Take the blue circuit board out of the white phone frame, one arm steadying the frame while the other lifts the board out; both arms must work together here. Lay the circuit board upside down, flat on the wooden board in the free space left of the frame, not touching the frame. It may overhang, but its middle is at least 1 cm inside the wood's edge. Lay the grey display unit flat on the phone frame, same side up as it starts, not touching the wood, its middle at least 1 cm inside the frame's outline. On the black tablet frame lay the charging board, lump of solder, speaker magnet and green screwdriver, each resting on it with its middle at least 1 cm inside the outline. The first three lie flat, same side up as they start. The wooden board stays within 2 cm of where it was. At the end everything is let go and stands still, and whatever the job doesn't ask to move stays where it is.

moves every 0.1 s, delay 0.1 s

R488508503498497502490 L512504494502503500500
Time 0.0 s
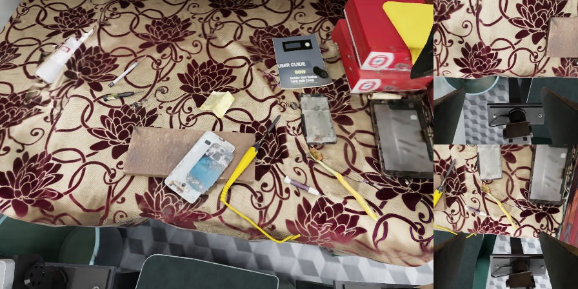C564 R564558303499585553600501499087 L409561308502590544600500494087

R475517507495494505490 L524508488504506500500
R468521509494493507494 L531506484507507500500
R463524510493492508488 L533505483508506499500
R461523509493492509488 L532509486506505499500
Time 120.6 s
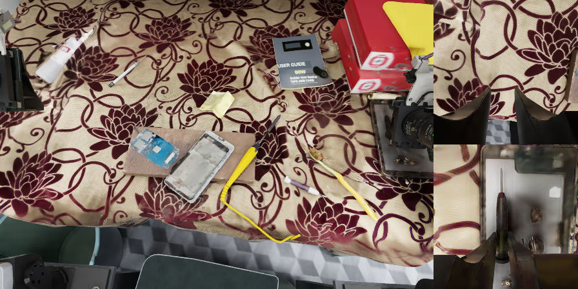C564 R592631320513573567599488494013 L406597319502584554600499497027

R500501500500501500514
R500501500500501500514
R500501500500501500512
hold
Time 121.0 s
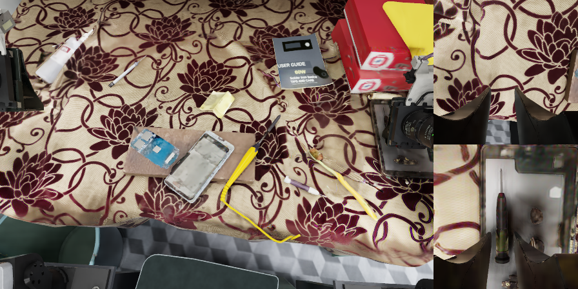C564 R592631320513573567599488494026 L406597319502584554600499497027

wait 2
R501480507505500499500
R502460515509500499500
R501452514509500499500
R502444517510500498500
R501442514510500499500
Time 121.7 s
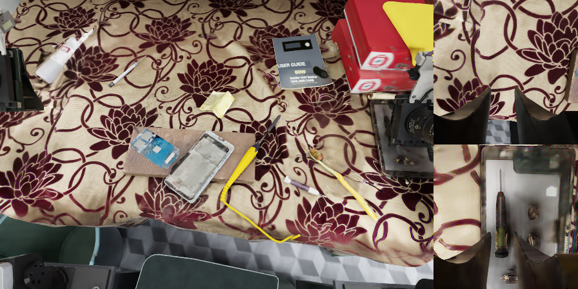C564 R592627320513573567599488494026 L406597319502584554600499497027

R500442510508500499500
R498438509507500499500
R497433510507500500500
R493427510507500501512
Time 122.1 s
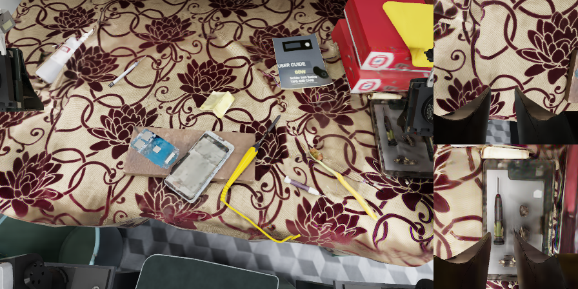C564 R592615320513574566599488494026 L406597319502584554600499497027

R489423510507499502512
R478442511503498504519
R472462511499497506512
R471481509495497507507
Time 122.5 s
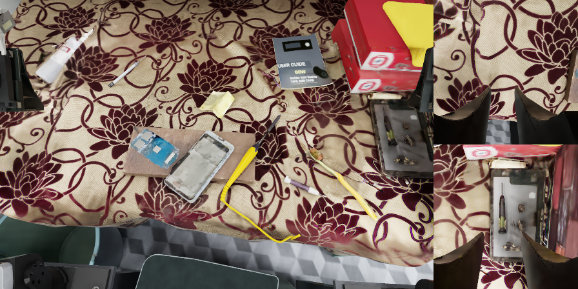C564 R588599321510576565599490495046 L406597319502584554600499497027

R480490509497499505500
R483493508499499504500
R484492506500499504500
R484492506500499504500
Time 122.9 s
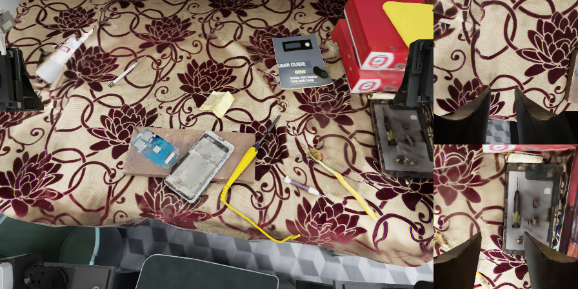C564 R583599321507581559600494497049 L406597319502584554600499497027

R485492506500499504500
R486492506501499504500
R486491506501498504500
R486492506501498504500
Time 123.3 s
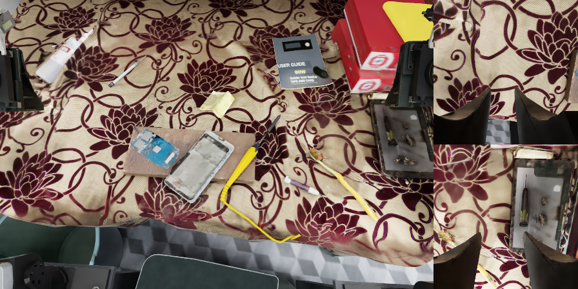C564 R580601321504583556600497497049 L406597319502584554600499497027

R486492506501498503500
R489490506502498503500
R491488506502499502500
R493488506503499502500
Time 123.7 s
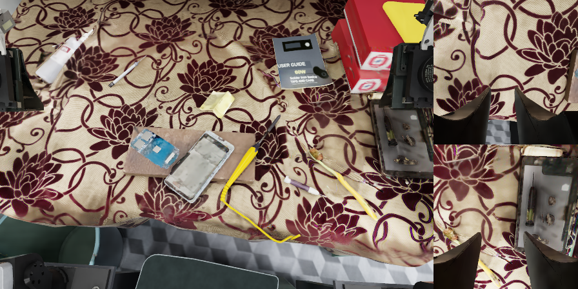C564 R578602321503584555600498498049 L406597319502584554600499497027

R494488506503499501500
R494488506503499501500
R494488506503499501500
R495490504
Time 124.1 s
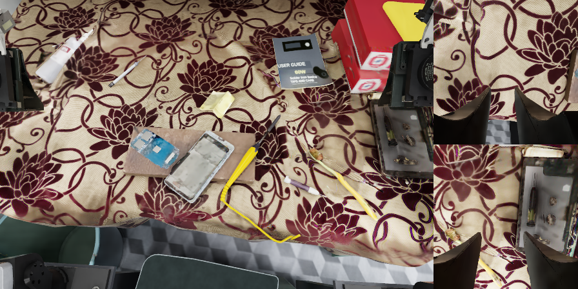C564 R577601322502583555600499498049 L406597319502584554600499497027

R497494502
R499497500
R499497500
R500498500
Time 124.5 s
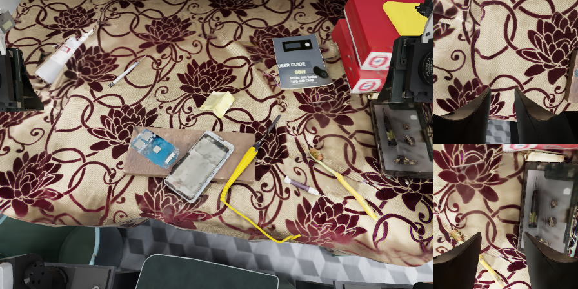C564 R576599322501583556600500498049 L406597319502584554600499497027

hold
hold
hold
hold
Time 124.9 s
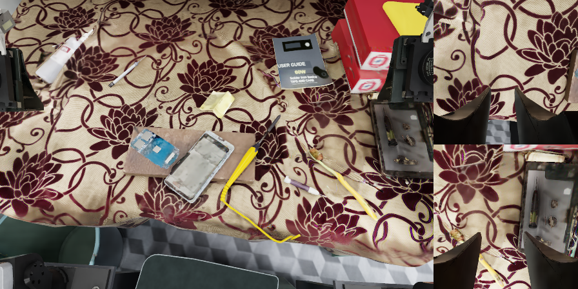C564 R576599322501583556600500498049 L406597319502584554600499497027

hold
hold
hold
hold
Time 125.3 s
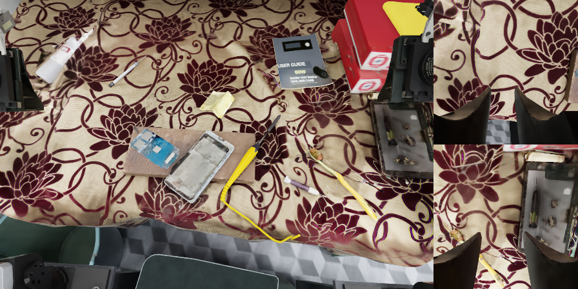C564 R576599322501583556600500498049 L406597319502584554600499497027

hold
hold
hold
hold
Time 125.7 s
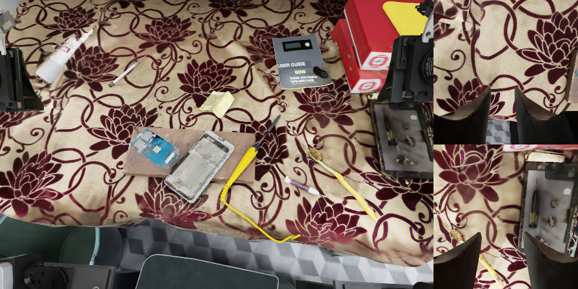C564 R576599322501583556600500498049 L406597319502584554600499497027

done
